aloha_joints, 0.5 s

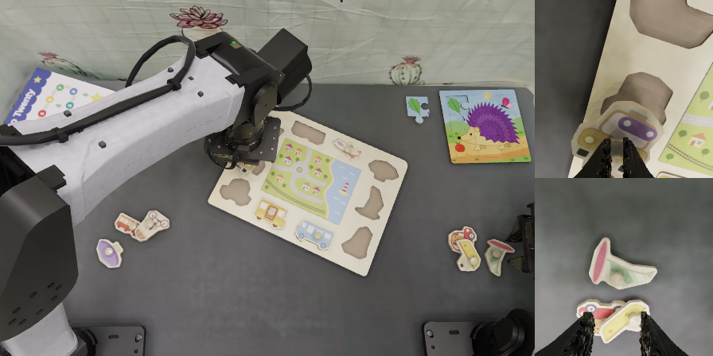R joints -15 61 38 -66 0 82, 135 -344 66, -1 1 -100, -99 13 1, 31. L joints -41 117 89 -61 -3 -33, 297 62 50, 4 3 -100, -14 -99 -4, 10. Camera 82 33 627, 29 -2 -96, -1 -100 1
[-0.720, 2.047, 1.548, -1.059, -0.052, -0.584, 0.10, -0.260, 1.072, 0.655, -1.157, -0.001, 1.430, 0.33]

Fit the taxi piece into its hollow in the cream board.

[-0.709, 2.119, 1.612, -1.057, -0.003, -0.771, 0.00, -0.262, 1.066, 0.647, -1.138, 0.006, 1.429, 0.34]
